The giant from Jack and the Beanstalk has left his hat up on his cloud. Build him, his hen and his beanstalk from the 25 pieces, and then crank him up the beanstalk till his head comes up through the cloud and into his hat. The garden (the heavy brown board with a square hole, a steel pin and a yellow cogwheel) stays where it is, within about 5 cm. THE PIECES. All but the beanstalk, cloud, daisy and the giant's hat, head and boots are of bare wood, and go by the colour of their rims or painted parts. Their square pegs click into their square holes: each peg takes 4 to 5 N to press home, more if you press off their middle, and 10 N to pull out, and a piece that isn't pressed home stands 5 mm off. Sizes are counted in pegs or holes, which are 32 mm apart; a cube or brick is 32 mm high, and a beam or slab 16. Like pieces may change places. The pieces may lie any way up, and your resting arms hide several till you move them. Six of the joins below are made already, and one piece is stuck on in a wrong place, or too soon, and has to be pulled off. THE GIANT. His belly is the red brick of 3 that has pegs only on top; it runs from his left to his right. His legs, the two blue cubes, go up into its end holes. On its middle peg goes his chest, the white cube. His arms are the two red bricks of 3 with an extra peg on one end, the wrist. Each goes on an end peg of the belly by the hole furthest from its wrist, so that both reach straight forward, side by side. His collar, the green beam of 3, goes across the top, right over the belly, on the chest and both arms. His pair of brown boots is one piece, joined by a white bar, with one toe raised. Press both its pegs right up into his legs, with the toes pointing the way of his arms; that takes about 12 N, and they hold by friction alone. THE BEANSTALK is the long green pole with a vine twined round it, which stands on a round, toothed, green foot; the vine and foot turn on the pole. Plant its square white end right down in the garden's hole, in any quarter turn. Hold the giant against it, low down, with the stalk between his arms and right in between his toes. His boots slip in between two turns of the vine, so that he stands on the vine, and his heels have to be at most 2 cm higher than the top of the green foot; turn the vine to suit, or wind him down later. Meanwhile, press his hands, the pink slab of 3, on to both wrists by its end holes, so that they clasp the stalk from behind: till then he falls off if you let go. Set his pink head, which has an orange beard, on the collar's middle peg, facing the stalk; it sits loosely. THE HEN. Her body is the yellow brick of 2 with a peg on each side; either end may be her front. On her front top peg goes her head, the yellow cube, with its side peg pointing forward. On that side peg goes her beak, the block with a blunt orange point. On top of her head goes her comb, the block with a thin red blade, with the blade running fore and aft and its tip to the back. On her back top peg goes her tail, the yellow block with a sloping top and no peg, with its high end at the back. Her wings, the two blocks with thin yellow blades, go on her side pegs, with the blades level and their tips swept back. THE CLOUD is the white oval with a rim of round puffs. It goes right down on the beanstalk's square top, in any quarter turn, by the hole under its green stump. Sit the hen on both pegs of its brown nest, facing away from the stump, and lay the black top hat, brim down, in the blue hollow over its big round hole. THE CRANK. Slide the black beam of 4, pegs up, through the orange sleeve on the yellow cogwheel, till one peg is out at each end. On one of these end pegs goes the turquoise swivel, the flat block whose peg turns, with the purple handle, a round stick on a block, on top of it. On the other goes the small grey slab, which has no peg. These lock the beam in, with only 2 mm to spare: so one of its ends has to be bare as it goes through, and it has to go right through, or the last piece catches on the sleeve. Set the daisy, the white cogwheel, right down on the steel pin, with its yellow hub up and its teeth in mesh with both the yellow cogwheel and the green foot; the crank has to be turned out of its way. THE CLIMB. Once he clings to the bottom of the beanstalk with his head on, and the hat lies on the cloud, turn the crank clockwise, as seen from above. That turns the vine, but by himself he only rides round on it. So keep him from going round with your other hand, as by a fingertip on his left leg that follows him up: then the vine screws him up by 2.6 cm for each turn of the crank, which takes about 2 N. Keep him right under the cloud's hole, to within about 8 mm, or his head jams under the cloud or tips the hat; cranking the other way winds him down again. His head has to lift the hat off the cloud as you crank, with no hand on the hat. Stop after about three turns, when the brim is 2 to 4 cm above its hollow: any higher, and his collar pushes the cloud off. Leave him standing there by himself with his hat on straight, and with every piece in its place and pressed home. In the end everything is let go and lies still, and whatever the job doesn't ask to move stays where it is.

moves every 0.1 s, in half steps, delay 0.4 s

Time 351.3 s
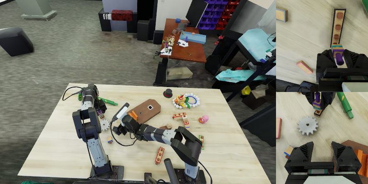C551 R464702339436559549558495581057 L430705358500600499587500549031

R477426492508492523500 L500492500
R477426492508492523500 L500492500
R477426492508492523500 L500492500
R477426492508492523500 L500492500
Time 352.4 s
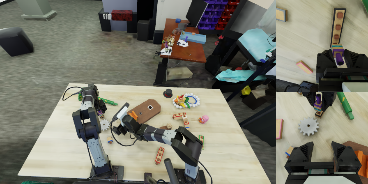C551 R463700338434557549557496582057 L430705358500600499587500549031

R497504497 L500494500
R495502496 L500494500
R494500498
R494500498
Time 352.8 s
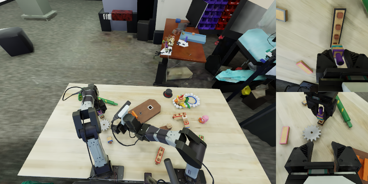C551 R462692338429550549556497583057 L430705358500600499587500549031

R494500498
R494500498
R494500498 L502506499
R495500496 L503512497
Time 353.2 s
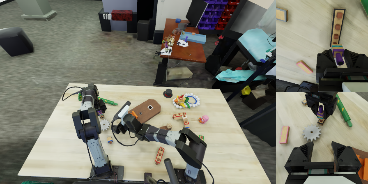C551 R462693338429550549556497583057 L430704358500600500587500549031

R497502497 L504518495
L502520499
R500504500 L501512504
R500504500 L499506510
R500504500 L499502510
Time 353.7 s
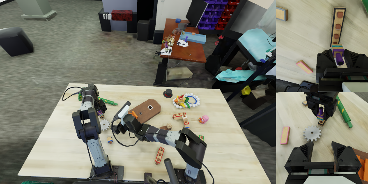C551 R461692338428549549555497583057 L431705357500600499587500549031

R500504500 L500502508
R502504501 L498502506
R502504501 L500502506
R502504501 L501502504
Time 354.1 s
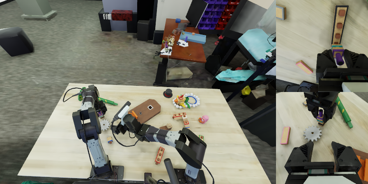C551 R461692338428549549555498583057 L431707357501600498587500549031

L499500504
L499502504
L501500504
L501500504
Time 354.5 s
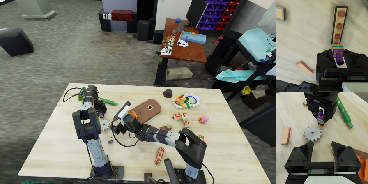C551 R461692338428549549555498583057 L431707357500600499587500549031

L499502504
L501500504
L501502504
hold
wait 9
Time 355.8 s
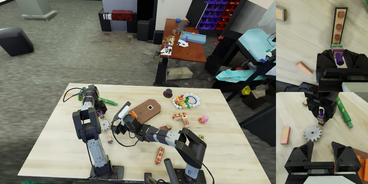C551 R461692337428549549555498583057 L431707357500600500587500549031

L500502500
L500504500498500501490
L500506500
L500506500
L498506499
L496506499
L496506499
L496504499
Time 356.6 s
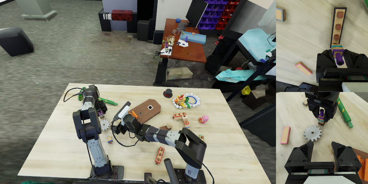C551 R461692337428549549555498583057 L431707358500600500587500549031

L496504499
L496504499
L496504499
L496504499
L496504499
L498504499
L498504499
L500504500
L500504500
L500504500
L500504500
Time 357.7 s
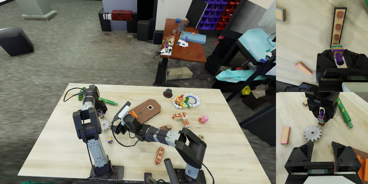C551 R461692337428549549555498583057 L431707358500600500587500549031

L500504500
L500504500
L500504500
L500504500
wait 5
L499500502
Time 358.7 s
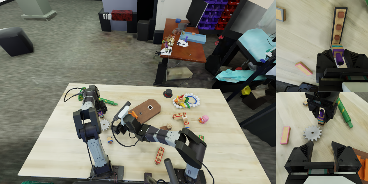C551 R461692337428549549555498583057 L431708358500600499587501549031

hold
L500504500499500498490
L500506500
L500506500
L501506498
L501506498496500499490
L501510498
L500510500
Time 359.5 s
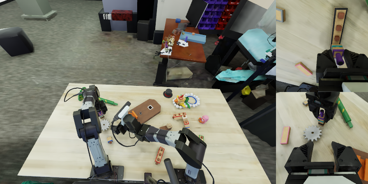C551 R461692337428549549555498583057 L431708358500600499587501549031

L501508498
L501504498
L501504498
L501504498
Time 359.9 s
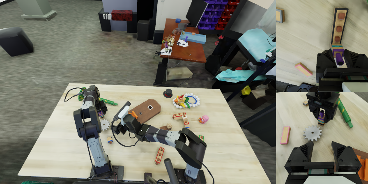C551 R461692337428549549555498583057 L431709358500600497587501549031

L501504498
L501504498
L501504498
L501504498
L501504498
L501504498
L501504498
L501504498
L501504498
L501504498
L501504498
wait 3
L501512496
L502522492
L503528488
L504528487495500496490
L505534483491500495490
L508540479487500494490
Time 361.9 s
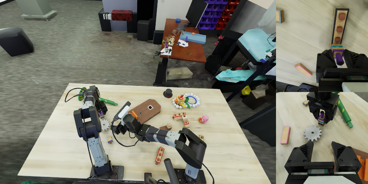C551 R461692337428549549555498583057 L431711358500600497587501549031

L508540479487500494490
L509544476485500494490
L509550474483500493490
L510552472483500493490
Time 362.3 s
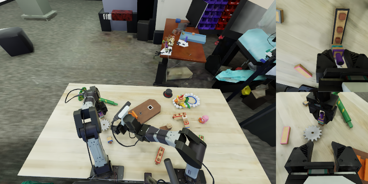C551 R461693337428549549555498583057 L431711358500600499587501549031

L511558468481500493490
L512562464479500492490
L513564462477500492490
L513564462477500492490
L513564462477500492490
L513564462477500492490
L515564463477500492490
L515564463477500492490
L513564462477500492490
L512564464479500492490
L512564464479500492490
L513564462477500492490
L513564462477500492490
R512498508500498494500 L507530481488500497490
R525494513501496488500 L500498500500500500490
R571516493489476464500 L504488485494500498490
R613530476480460445500 L508478471488498497490
R635492478480456447500 L513454483495498496490
R637448478485456456500 L517428492499496496490
R633416469488456470500 L545408502509498496490
R634408459486456475500 L573394514521500498490
R638410439483456481500 L613392498526506495490
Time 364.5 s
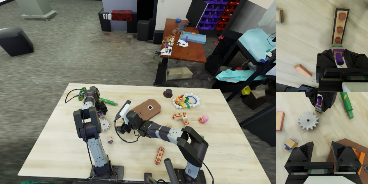C551 R472700338435565539547495588057 L431711357500600498587501549031

R638410422480458484500 L636386482531508494490
R622398405482454497500 L644394459530508490490
R604382396485450508500 L643406451529506487490
R589388406489446524500 L635418442528504483490
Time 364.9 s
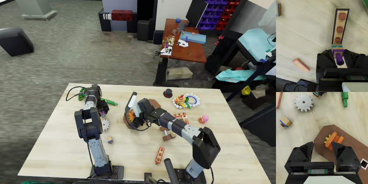C551 R493690341441576526533493594057 L437704357500600499587501549031

R577402418492444535500 L630426435526504480490
R590448453493454548500 L625430423527506477490
R599480480493462554500 L621432418528506475490
R617512512495478555500 L613438407527508470490
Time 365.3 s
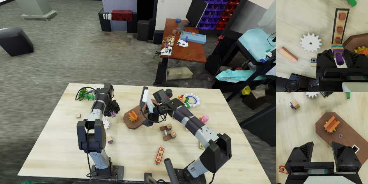C551 R512677336440579512517498599057 L460692350503600508591494541031

R623538528498490551500 L607444401526508468490
R599532517499496541500 L588456394521504469490
R568516502503496532500 L573466388516502471490
R519488483502494523500 L562478411503492480490
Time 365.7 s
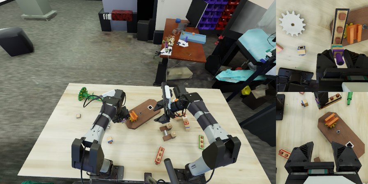C551 R531670338425566504504498600057 L480686335512598516593483534031

R489474472498492520500 L558488433493482488490
R480470469493494517500 L564504480481468503490
R481474470487496515500 L569516507473458515490
R483476470486498515500 L581524529475454524490
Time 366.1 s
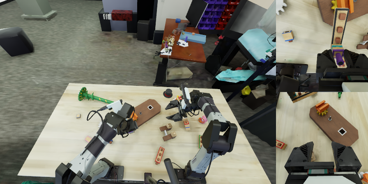C551 R552681347417556508506496600057 L493684315523595520592472526031

R483476470484500514500 L592524534480456526490
R485476473484500514500 L583522531488464521490
R485476473484500514500 L566522531490472520490
R485476473484500514500 L526506534496478513490
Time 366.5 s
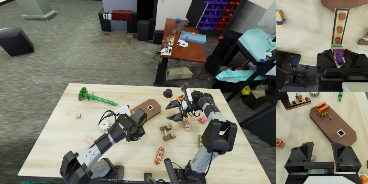C551 R552680346416554507503491600057 L504689309516598508591482538031

R485476473484500514500 L496492536500484508490
R485476473484502512500 L479478530503490503490
R484478475484502512500 L475472528504492501490
R484478475484502512500 L482474520
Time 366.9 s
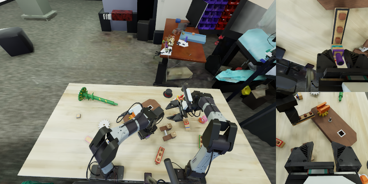C551 R552680346416554507503491600057 L519698314502600499585499552031

R484478475484502512500 L490474512
R484478475484502512500 L493474509
R484478475484502512500 L494474507
R484478475484502512500 L494474507
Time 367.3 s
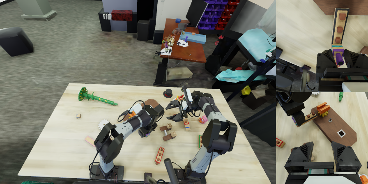C551 R551680346416554507502491600057 L518699318500600498582501557031

R484478475484502512500 L494476507
R487480473484500512500 L494476507
R490482476485500508500 L494476507
R493488481490500506500 L494476507
R496492486493500504500 L494476507
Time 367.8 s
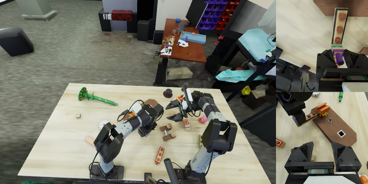C551 R551679346415553507503491600057 L518699318500600499582501558031

R497492489495500503500 L494478507
R497492489495500503500 L493484504
R497494489493500502500 L494490500
R497494489493500502500 L496492499
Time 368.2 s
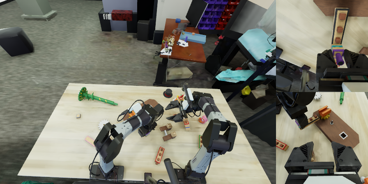C551 R550678344414550505504495600057 L518698319500600499582501558031

R497494489493500502500 L498492499
R497494489493500502500 L500494500
R497494489493500502500 L499494502
R499494489 L501494502
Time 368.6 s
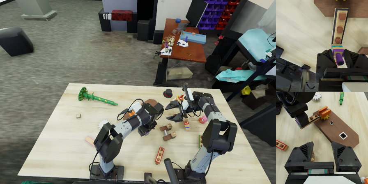C551 R550678344413550505504495600057 L517697319499600499582501558031

R498496493 L501494502
R499498496 L501494502
L501494502
L501494502
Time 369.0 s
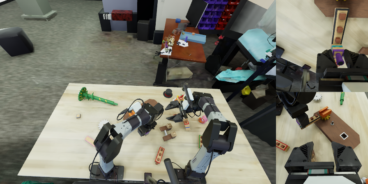C551 R550677344413549505504497600057 L517697319499600499582502558031

L501494502
L502494501
L500494500
L500494500
L499494504
L497492510
L494492513
L494492513502498499490
L494496507
L498498501
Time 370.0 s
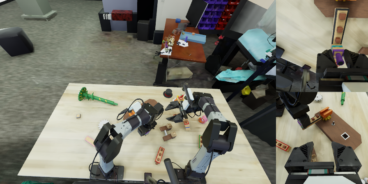C551 R550677343413549504504499600057 L517697319499600499582501557031

hold
hold
hold
L500498500
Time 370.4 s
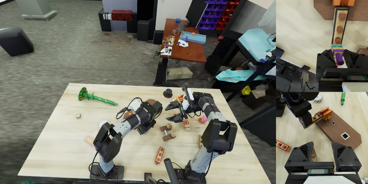C551 R550677343413549504504499600057 L516696321500600500581500558031

L499498502
L499498504
L496500505501498498490
L496500505
L496500505
L498500506
L498500506500498500490
L498500506
L500500506501496498490
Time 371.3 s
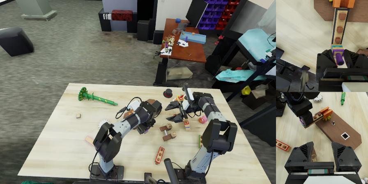C551 R550677343413549504504499600057 L515696322500600500581500559031

L498502508
L497504510
L496502513500494500490
L496502515
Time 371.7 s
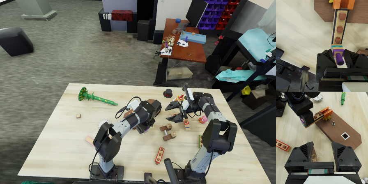C551 R550677343413549504504499600057 L515695323500600501581500559031

L495502517500494500490
L495506519502494501490
L493508519501494502490
L493510519503496503490
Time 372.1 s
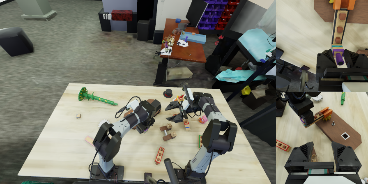C551 R550677343413549504504499600057 L515695323501600500580499560031

L493510519503496505490
L493510519503496505490
L493510519503496505490
L493510517503496505490
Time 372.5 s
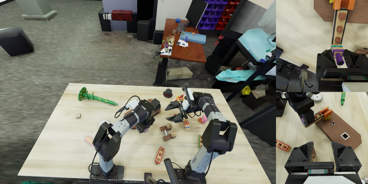C551 R550677343413549504504499600057 L515694323502600499580499561031

L493512517503496505490
L493512517503496505490
L491512516503496505490
L493512519503496505490
L493512517503496505490
L493512517503496505490
L491512516503496505490
L493512517503496505490
L493512517503496505490
L493512517503496505490
L493512517503496505490
L493512517503496505490
L493510517503496505490
L493508517503496503490
L497504512
L504502501
L504502501
L503502503
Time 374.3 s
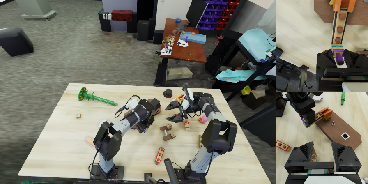C551 R550677343413549504504499600057 L514695325501600499579500562031

L503502503
L504502501
L504502501
L503502503
L502502501502502501490
L498502499502506499490
L494502498504512499490
L491504495504518499490
L487504494504516499490
L489502489503514497490
L497498482499510496490
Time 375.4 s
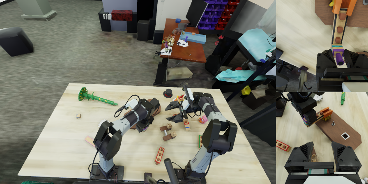C551 R550677343413549504504499600057 L514695325501600499579500562031

L501498482499508496490
L505498483497506495490
L505498481497506495490
L505498481497506495490
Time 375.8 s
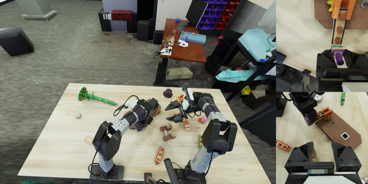C551 R550677343413549504504499600057 L511696327499600502582500557031

L505498481497504495490
L505498481497504495490
L505498481497504495490
L505498481497504495490
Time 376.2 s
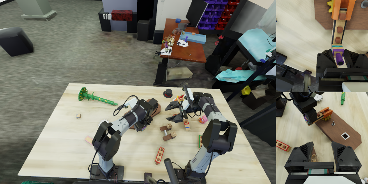C551 R550677343413549504504499600057 L511696327498600502583500556031

L505498481497504495490
L507496481497504495490
L507496483497504495490
L506496485497502495490
L506496487
L506496487
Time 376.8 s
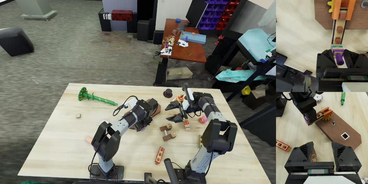C551 R550677343413549504504499600057 L511696326499600503583499556031

L508496488
L508496488
L508496488
L508496488
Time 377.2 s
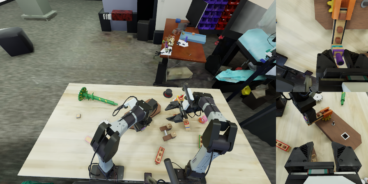C551 R550677343413549504504499600057 L511697326499600503583499555031

L508496488
L508496488
L506498487
L505498489
L504500493
L504500495
L504500495
L504500495
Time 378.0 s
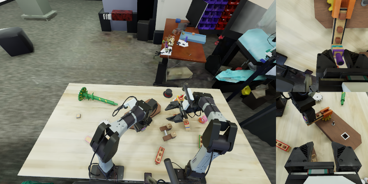C551 R550677343413549504504499600057 L511696326501600502583498555031

L501500496
hold
hold
hold
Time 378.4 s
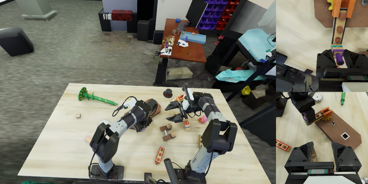C551 R550677343413549504504499600057 L511696325501600502583498555031

L498500499
L498500501
L494500507500502500490
L493500510
L490502514500504500490
L487502515
L486502521
L485502525
L486502527
L483502533
